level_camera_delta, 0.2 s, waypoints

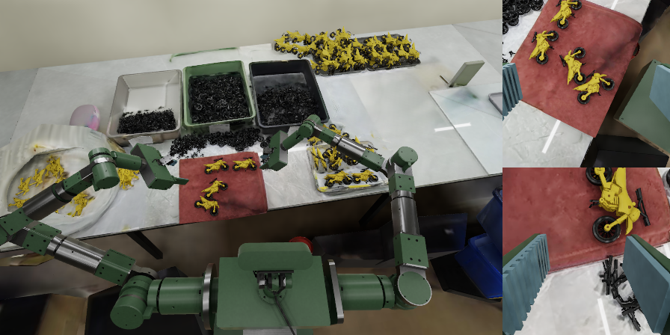R 45 1028 677, -53 85 7, 8 -3 100, 49. L -261 812 495, 48 81 32, 55 1 -84, 86. Camera 1136, -1 85 53, 100 1 0

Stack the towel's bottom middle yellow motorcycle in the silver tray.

R316537426497484503500 L500503500499500500501
